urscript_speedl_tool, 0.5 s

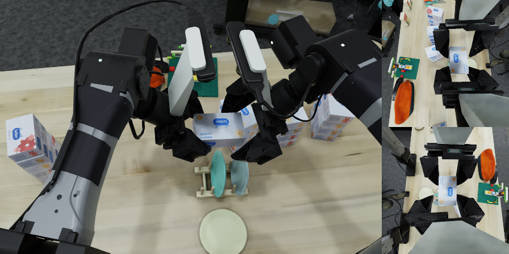R 76 534 284, -65 75 -13, -17 2 98, 83. L 29 530 289, 67 74 6, 12 -2 -99, 59. Camera 768, 0 87 49, 100 0 0

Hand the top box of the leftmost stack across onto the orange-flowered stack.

speedl(in_tool([0.001, 0.002, 0.000, -0.01, 0.00, -0.01]), a=5) # right
rq_move(141) # right
speedl(in_tool([0.000, 0.000, 0.000, 0.00, 0.00, -0.01]), a=5) # left
rq_move(139) # left
